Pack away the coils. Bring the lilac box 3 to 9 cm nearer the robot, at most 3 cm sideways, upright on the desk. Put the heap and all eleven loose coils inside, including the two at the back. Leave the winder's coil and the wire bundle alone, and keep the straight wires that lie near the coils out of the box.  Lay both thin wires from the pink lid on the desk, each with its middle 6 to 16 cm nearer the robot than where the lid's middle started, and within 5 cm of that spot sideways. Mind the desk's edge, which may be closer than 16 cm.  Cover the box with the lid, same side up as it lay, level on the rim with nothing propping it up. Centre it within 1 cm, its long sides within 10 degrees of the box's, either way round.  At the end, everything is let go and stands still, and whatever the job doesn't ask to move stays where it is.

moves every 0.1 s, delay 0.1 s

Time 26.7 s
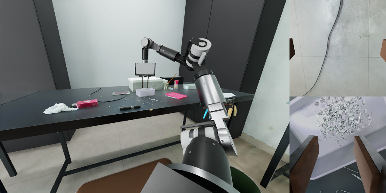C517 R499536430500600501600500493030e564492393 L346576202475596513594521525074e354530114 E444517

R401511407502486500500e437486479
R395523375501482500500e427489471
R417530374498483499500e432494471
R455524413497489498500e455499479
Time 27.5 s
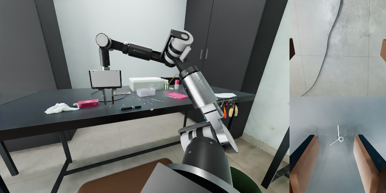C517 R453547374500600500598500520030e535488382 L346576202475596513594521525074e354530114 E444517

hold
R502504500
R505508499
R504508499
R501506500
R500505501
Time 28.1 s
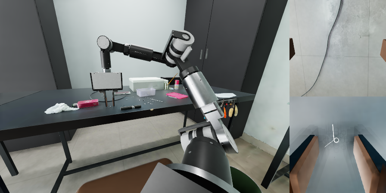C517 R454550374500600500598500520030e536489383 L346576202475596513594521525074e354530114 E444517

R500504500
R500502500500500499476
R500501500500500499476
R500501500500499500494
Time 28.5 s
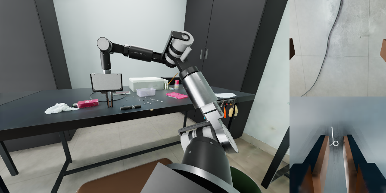C517 R454551374501600500598499520004e536489383 L346576202475596513594521525074e354530114 E444517

hold
hold
hold
R500493500
R500486500
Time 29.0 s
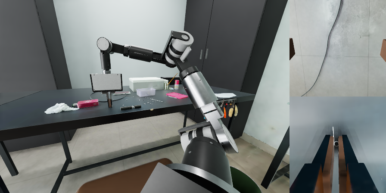C517 R455550374501600500598499521004e536488383 L346576202475596513594521525074e354530114 E444517

R507470509
R514455518
R507473511
R501494502
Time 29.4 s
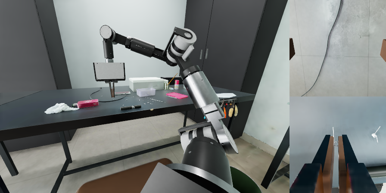C517 R458537378500600500598500521004e538487382 L346576202475596513594521525074e354530114 E444517

hold
hold
R516498537502507499500e512503510
R562498611505522495500e538510529
R608503649505533490500e557517541
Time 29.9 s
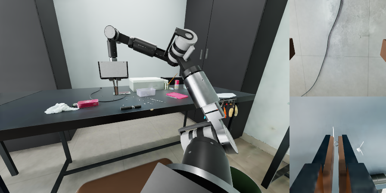C517 R470536401505600504600495506004e544489385 L346576202475596513594521525074e354530114 E444517

R571504585502521493500e534512524
R545505544499512496500e520508513
R529503526499507497500e512505508
R507501506
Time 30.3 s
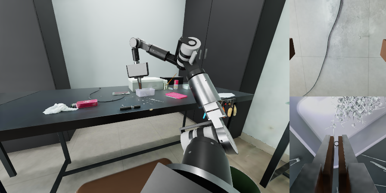C517 R496538428514599503597486481004e556493394 L346576202475596513594521525074e354530114 E444517

hold
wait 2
R500506500
R500511500
R500511500
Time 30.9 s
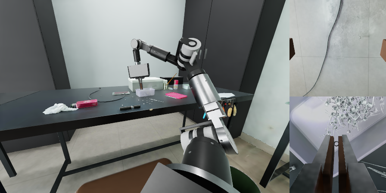C517 R496540428514599503597486481004e557493395 L346576202475596513594521525074e354530114 E444517

R500510500
R501509500
R501507500
R500503500500500500509
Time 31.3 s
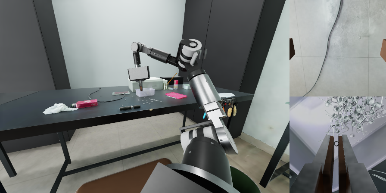C517 R496544429514599502597486481004e559494396 L346576202475596513594521525074e354530114 E444517

R500500500500500500509
hold
hold
hold
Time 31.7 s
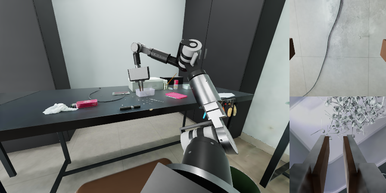C517 R496544429514599502597486481012e559494396 L346576202475596513594521525074e354530114 E444517

hold
R500491500
R500482500
R495484498501500500517
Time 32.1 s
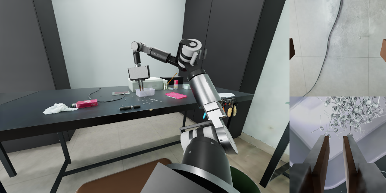C517 R496540429514599502597486481012e557494396 L346576202475596513594521525074e354530114 E444517

R491487496501500500517
R495493497500500500505
hold
hold
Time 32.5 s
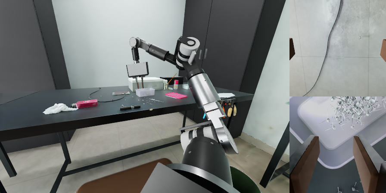C517 R494537427514599503597487481028e552493393 L346576202475596513594521525074e354530114 E444517

hold
R470504490500493503500e483501498
R406516462498477508500e443505491
R365530432495467510500e414512484
R396530436495474507500e430515485
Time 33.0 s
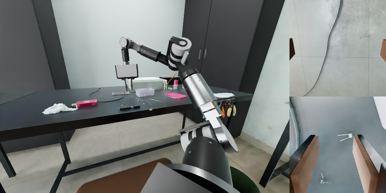C517 R458543412502600502599497511028e539494391 L346576202475596513594521525074e354530113 E444517

R459515470498489502500e471507493
R493504494
hold
hold
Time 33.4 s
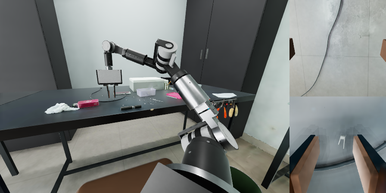C517 R448547404500600500598500521028e526497389 L346576202475596513594521525074e354530114 E444517

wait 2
R503504500500495500500
R505508501500490500500
R503507501500494500500
R501506500
R500505500
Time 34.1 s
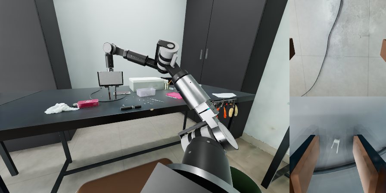C517 R449550404500600500596500529028e528497390 L346576202475596513594521525074e354530114 E444517

R500504500
R500502500500500500477
R500501500500500500477
R500500500500501500494
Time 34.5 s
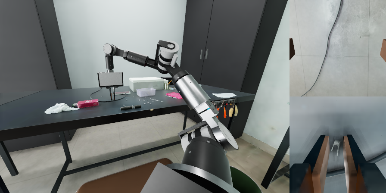C517 R449551404500600500596500529006e528497391 L346576202475596513594521525074e354530114 E444517

hold
hold
hold
R500494500500500500506
R500487500
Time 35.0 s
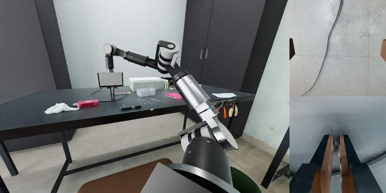C517 R449550404500600500596500528006e528497390 L346576202475596513594521525074e354530114 E444517

R510470505
R520454511
R511473507
R500495501
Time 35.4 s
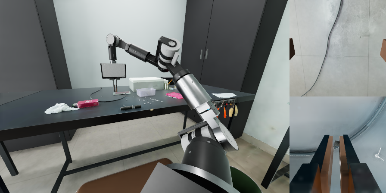C517 R454537407500600500596500528005e528495388 L346576202475596513594521525074e354530114 E444517

hold
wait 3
R509499507502502500500e508498502
R531496525506507499500e530492506
R556494542511513500500e555488509
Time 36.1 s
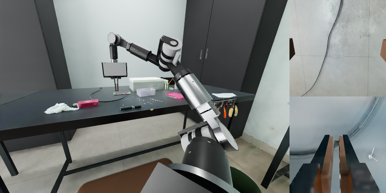C517 R460536412501600505597498524005e536493388 L346576202475596513594521525074e354530114 E444517

R571497548513517501500e572490511
R576502546512516501500e574495509
R565506535509512501500e562501506
R542507520505508500500e540503504
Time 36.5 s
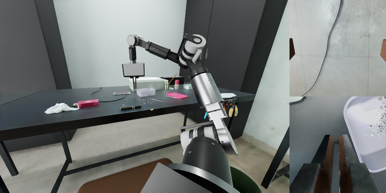C517 R490537431503597522600496501004e560490391 L346576202475596513594521525074e354530114 E444517

R516503507501503500500e514502501
R503500501
hold
hold
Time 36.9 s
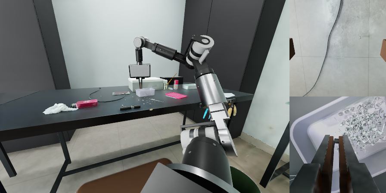C517 R494538432504597523600496498004e567491392 L346576202475596513594521525074e354530114 E444517

hold
R500506500
R500512500
R500514500
R500514500
R501509500
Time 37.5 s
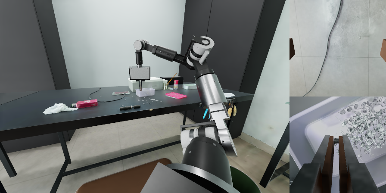C517 R494543432504597523600497499004e569492393 L346576202475596513594521525074e354530114 E444517

R501503500500501500514
R500500500500501500509
hold
hold
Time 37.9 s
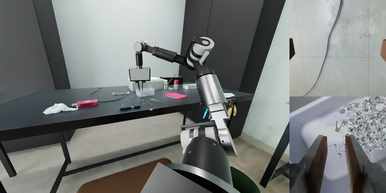C517 R494544432504597523600496498014e569492394 L346576202475596513594521525074e354530114 E444517

hold
hold
hold
R500492500
R500483500
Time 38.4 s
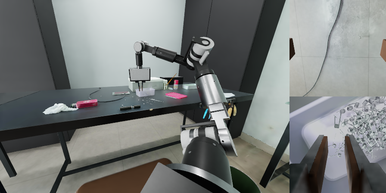C517 R494543433504597523600496497014e569492393 L346576202475596513594521525074e354530114 E444517

R500475492501499500514
R502470483501499500514
R501481489500500501505
R499495497
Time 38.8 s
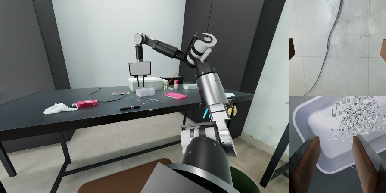C517 R494533428504597523600497498028e567489390 L346576202475596513594521525074e354530114 E444517

hold
hold
R499504491498498500500e503501501
R497513467494492500500e510503503
R498522439490487501500e519506505
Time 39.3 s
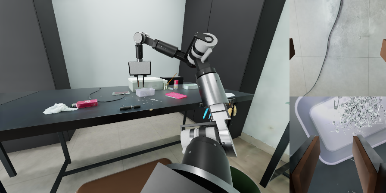C517 R493536421502598519600497504028e570490390 L346576202475596513594521525074e354530114 E444517

R505526422488485501500e524508506
R514525418488484500500e524509506
R519521430490486499500e520508505
R516513457494491499500e513505503
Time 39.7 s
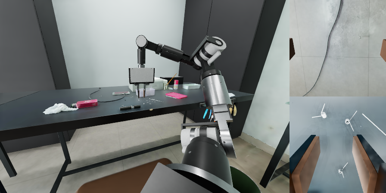C517 R498546388500600502597500526028e577492392 L346576202475596513594521525074e354530114 E444517

R507504485498497499500e504502501
R501500498
hold
hold
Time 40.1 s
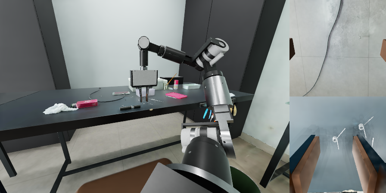C517 R500547384500600500596500529028e580494393 L346576202475596513594521525074e354530114 E444517

hold
R500502499500495500500
R500504499500490500500
R500505499500489500500
R500505499500489500500
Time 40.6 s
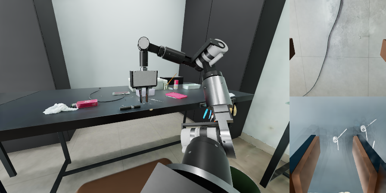C517 R500549384501600500592500540028e579494394 L346576202475596513594521525074e354530114 E444517

R500505499500494500500
R500506500
R500505500
R500504500
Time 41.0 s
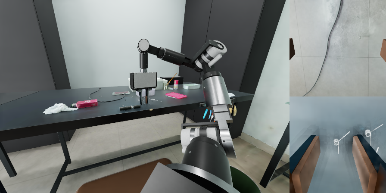C517 R499551384500600500589500545028e579495395 L346576202475596513594521525074e354530114 E444517

R500502500500500500478
R501501500500500500478
R501501500500500500494
hold
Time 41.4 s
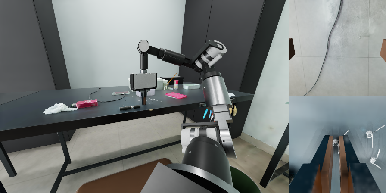C517 R500551384500600500589500545004e580496395 L346576202475596513594521525074e354530114 E444517

hold
hold
R500493500
R500486500
R500469512
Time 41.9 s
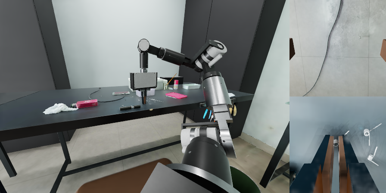C517 R500548384501600500589499545004e579495394 L346576202475596513594521525074e354530114 E444517

R500455523
R498473514
R499494503
hold
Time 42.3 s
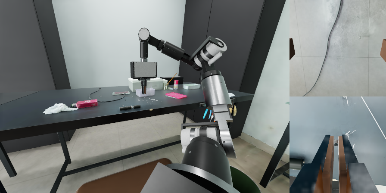C517 R500537389500600500589500545004e577493393 L346576202475596513594521525074e354530114 E444517

hold
R494500523502506504500e503503503
R489501578505521510500e508510510
R497503618507531512500e511515515
R508504600507526508500e509512512
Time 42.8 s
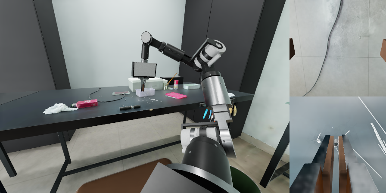C517 R497537420489599509598509519004e579496395 L346576202475596513594521525074e354530114 E444517

R507503539503510502500e504505504
R502501505
hold
hold
